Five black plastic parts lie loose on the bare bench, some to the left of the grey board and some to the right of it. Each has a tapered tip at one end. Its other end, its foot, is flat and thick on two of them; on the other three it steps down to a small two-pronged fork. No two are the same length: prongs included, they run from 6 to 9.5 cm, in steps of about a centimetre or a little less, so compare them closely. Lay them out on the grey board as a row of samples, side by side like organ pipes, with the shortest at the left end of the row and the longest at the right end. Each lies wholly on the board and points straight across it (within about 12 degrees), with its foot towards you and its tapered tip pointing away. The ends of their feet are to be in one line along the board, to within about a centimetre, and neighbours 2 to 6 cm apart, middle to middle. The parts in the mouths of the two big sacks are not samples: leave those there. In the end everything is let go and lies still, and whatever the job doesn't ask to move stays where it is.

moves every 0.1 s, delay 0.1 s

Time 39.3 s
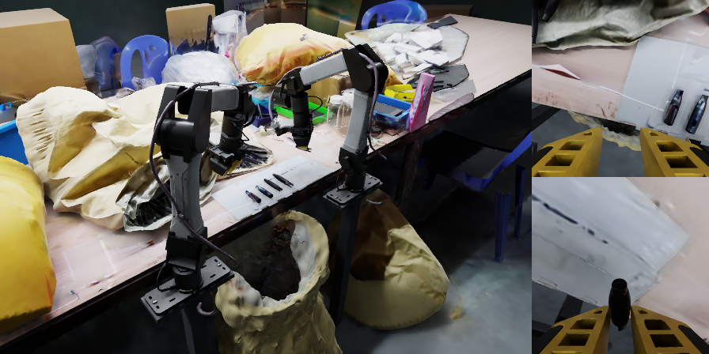C533 R529668546512599499528498596015 L464654483484598508552502585029

R438495431489531502490 L447494439496475486500
R434493433490533499490 L448494440498472487500
R433492433491534496490 L455495448500472489500
R433492432492534494490 L462496455501473491500
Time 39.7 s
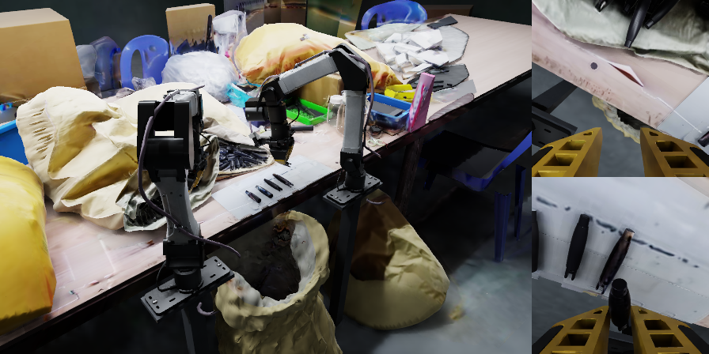C533 R509669524515598488548503588015 L443653463496600499520502598029

R435496432494533493490 L474497469501480494500
R436498433495531492490 L483497477502485496500
R445505441496526493490 L493497488502492498500
R452511450497522494490 L499497493502497499500
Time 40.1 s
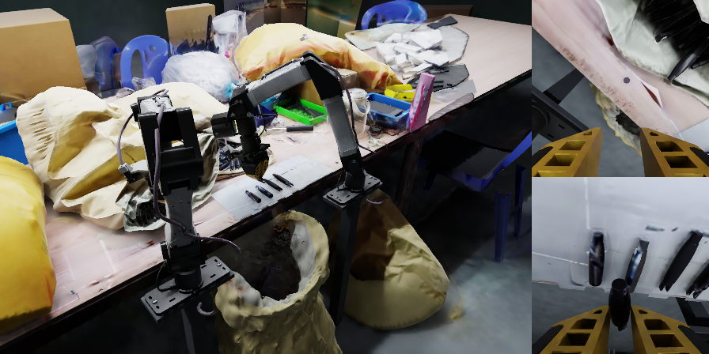C533 R488672502520596482568500574015 L434653454500600498499502600029

R470513468498515496490 L502497497
R482514482498510499490 L502497498
R489505493498506501490 L502496498
R491499496498504503490 L502497498
